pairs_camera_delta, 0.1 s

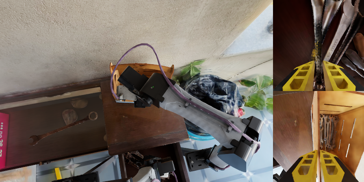R 14 18 636, -13 7 99, 3 -100 8, 5. L 63 391 788, 3 34 94, -21 92 -32, 17. Camera 758, 0 -31 -95

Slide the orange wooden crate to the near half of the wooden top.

R: position x=+0 y=+0 z=+0 grip=-5 | L: position x=+3 y=+1 z=+1 rotation rx=+0.7 ry=+0.1 rz=-0.1 grip=-17
